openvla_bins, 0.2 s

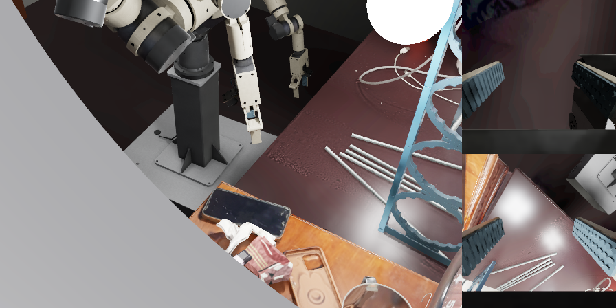R 50 -54 1153, 14 70 70, -12 -69 71, 76. L 289 -259 2159, 14 75 65, -51 62 -60, 76. Base. Camera 916, 0 -72 -70

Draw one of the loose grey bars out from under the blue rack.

128 128 128 128 128 128 255 128 128 128 128 128 128 255 135 132 128
